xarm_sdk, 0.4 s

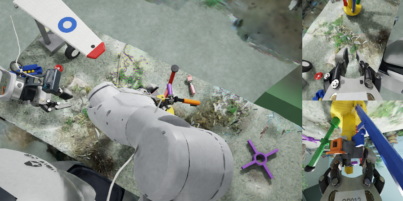R 450 -91 142, 54 -26 -80, 44 90 0, 60. L 316 165 111, 36 -73 -58, -90 -44 0, 22. Camera 176 -213 956, 30 17 -94, 48 -88 0
right.set_servo_cartesian([449.8, -91.4, 141.9, 179.7, 36.9, 153.6])
right.set_gripper_position(406)
left.set_servo_cartesian([316.5, 164.8, 110.8, -180.0, -54.6, -64.2])
left.set_gripper_position(147)

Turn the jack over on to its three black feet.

right.set_servo_cartesian([452.0, -91.6, 145.2, 179.4, 37.5, 153.6])
right.set_gripper_position(132)
left.set_servo_cartesian([316.5, 164.6, 110.9, -180.0, -54.5, -64.1])
left.set_gripper_position(149)
